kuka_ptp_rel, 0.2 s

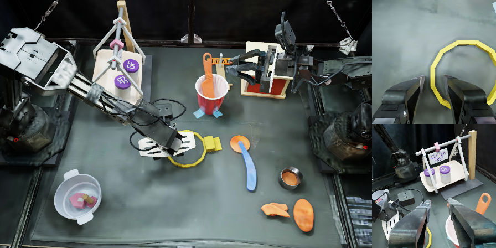R joints -14 -31 60 3 -23 9, 89 -106 260, 25 96 -14, 94 -28 -20, 22. L joints -13 27 8 20 63 -127, -34 62 11, 33 6 -94, 20 -98 1, 30. Camera -427 -3 812, 52 1 -85, 3 -100 0

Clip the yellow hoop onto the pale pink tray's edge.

R: GRIP(22.3)
L: PTP_REL {A1 -0.05, A2 -0.01, A3 0.06, A4 0.03, A5 -0.08, A6 -0.03}
L: GRIP(0.0)
